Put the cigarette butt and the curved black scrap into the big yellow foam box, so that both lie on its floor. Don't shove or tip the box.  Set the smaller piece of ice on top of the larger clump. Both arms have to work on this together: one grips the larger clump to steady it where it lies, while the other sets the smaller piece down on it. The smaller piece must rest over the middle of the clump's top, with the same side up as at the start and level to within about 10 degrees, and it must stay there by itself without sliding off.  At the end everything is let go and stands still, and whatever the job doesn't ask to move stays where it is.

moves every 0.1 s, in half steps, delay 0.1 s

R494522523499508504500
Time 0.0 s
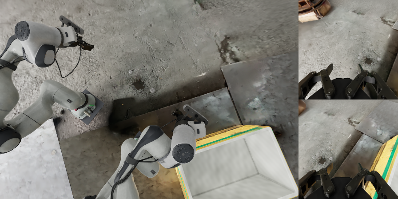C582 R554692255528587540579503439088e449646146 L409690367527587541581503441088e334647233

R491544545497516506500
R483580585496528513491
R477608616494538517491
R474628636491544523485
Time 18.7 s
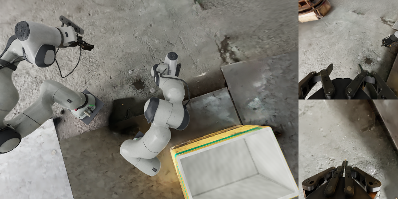C582 R542791346502600497472498404006e523655253 L409690367527587541581503441088e334647233

R483488489506502506495
R487484496507502504495
R493482496506502503495
R497484494
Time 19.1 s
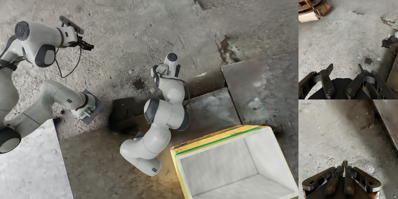C582 R540790345500600498471498404006e523653252 L409690367527587541581503441088e334647233

R500488494
R500494497
hold
R499504501
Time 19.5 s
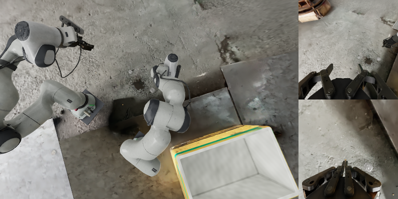C582 R540788344500600499471499404006e523651250 L409690367527587541581503441088e334647233

R499504504
R500504506
R500504506
R501504504
R501504504
R501504504
R501504504
R513488479
R526474452
R546446404500504500495
R562420363
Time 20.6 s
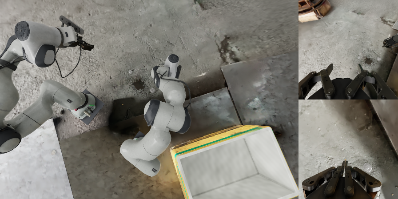C582 R543788342499600499470499405006e523648247 L409690367527587541581503441088e334647233

R567398332500506497495
R566386317500506497495
R561384311499506496495
R556388312499506496495
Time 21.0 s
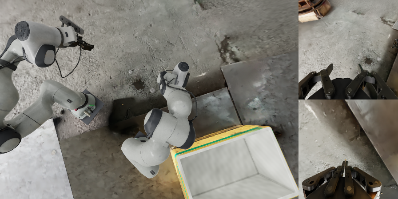C582 R557773317498600500467499406006e520634230 L409690367527587541581503441088e334647233

R553392315499506496495
R552396316497506497495
R552396316497506497495
R555396319497508497495
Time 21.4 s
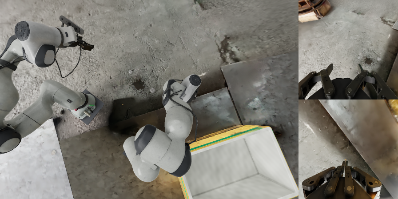C582 R566760295498600501464500407006e511625216 L409690367527587541581503441088e334647233

R556394321497508497495
R556394324497508497495
R555398325497506497495
R555402328497506497495
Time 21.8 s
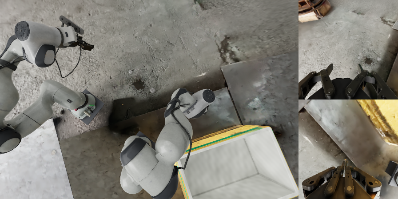C582 R578746270499600500461499408006e499619204 L409690367527587541581503441088e334647233

R555408328499508499495
R556414329499508499495
R559422326499508499495
R560430322499506499495
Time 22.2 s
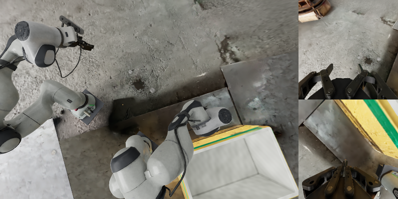C582 R589733242499600501457501410006e490618195 L409690367527587541581503441088e334647233

R566438319496506499495
R569440317494506500495
R576446315493506499495 L513526501499510504500
R579452315492504500495 L525552500497522508500
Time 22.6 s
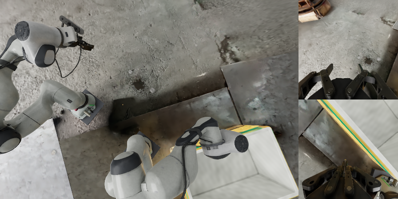C582 R598727219500600503454503411006e488618192 L409690367527587541580503441088e333646235

R580462314490504501495 L548596503496540516495
R585474312491506503495 L564630505494552520495
R589490311490506504495 L572654507493560524492
R594504308490506507495 L576662509491562525500
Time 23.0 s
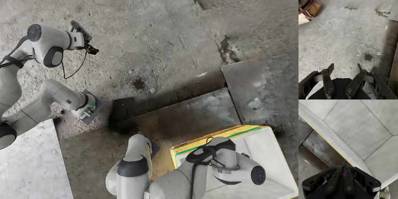C582 R609722193503600504451505413006e493618190 L417705366528590533565508424083e334640244

R593528310489506508495 L576662512490564527493
R593546315489506508495 L575660513491564528500
R587582332491506508495 L573660515493564530493
R586610351494504506495 L572660516493564530500
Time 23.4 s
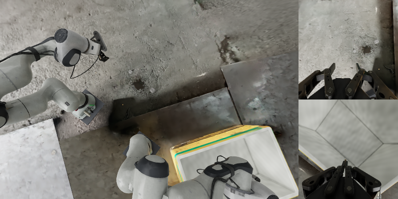C582 R621729163502600502448502414006e510621188 L430731365525595519532510406074e343625268

R574644382496502504495 L573658520493564530494
R561668403496502504495 L575656524493564530500
R547684434496502504495 L576658526493564530494
R536690454494500503495 L579660526493564530500
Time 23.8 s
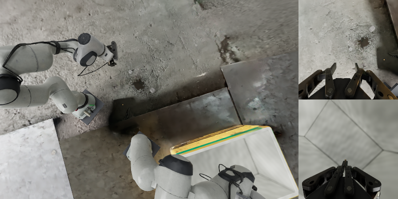C582 R627754150501600501447501415006e529629188 L441754365517598508498509400068e366620290

R527690473 L576662526494564528493
R523690483 L573664526494562528500
R518684490 L565670526494556525495
R518678490 L561672522494550523500
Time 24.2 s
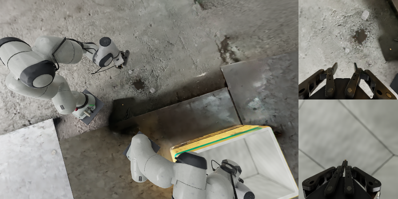C582 R628780149500600500447500415006e543639187 L450774366506600502469504405062e391624304

R520648489 L548664517496532513500
R523620489 L535654516497518506500
R524582487 L518618513499508501500
R524554490 L508584511
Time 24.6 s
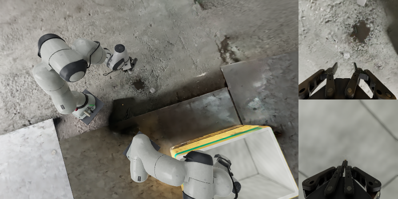C582 R627801148499600499447499415006e554650185 L456798367499600501456501410061e412637314

R523528492 L506542511
R521512493 L507514507
R518502493501500499525 L506498506
R517500494501500499525 L504494501
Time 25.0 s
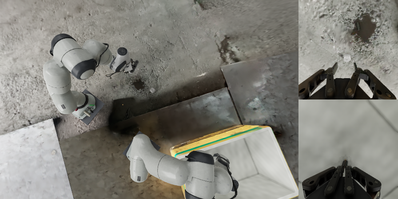C582 R629804148500600499447499415013e556654185 L456804368498600502455501410061e417643318

R514502494501500499525 L503494500
R511504497500498500511 L501494499
R509504497 L500494500
R507506499 L500494500
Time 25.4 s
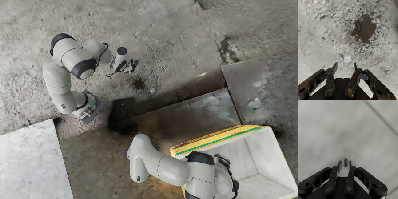C582 R630804147500600499448499415031e557654184 L457804368500600501455500411061e416643319

R503504500 L499494499
L500494497
L500494497
L500494497
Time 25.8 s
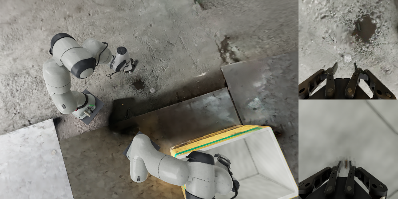C582 R630805147500600499448499415031e557655184 L457804369500600501455500410061e416642319

L499496496
L497498497
L496500496
L496500496
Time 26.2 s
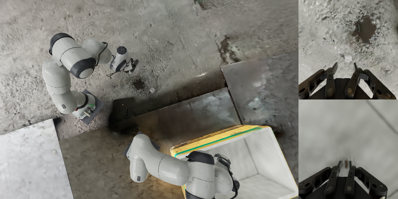C582 R630805148500600499448499415031e557655184 L457804369500600501455501411061e416642319

L496500496
L496500496
L496500496
L497500497
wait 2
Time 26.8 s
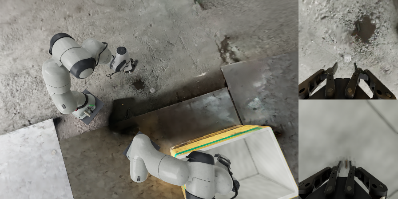C582 R630805148500600499448499415031e557655184 L457804368500600500455500410061e416642319

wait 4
R499466499 L501520496500512500500
R499434499 L501540493500526500500
R497384500 L503560494500526500500
R496346501 L501578501500518500500
